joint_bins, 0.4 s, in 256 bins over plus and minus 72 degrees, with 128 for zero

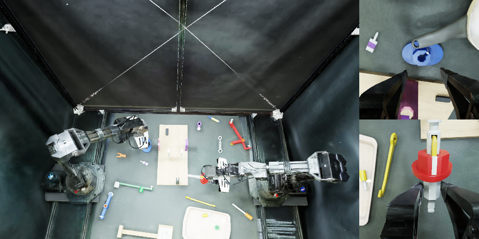R joints -5 -22 52 6 30 -9, 14 -163 112, -1 49 -87, 100 0 -1, 22. L joints 36 8 22 1 59 -159, 214 171 72, 1 0 -100, 97 23 1, 48. Camera -218 11 1249, 43 -1 -90, 2 -100 2

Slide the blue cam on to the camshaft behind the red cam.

128 128 128 128 128 128 0 128 132 131 128 121 128 207
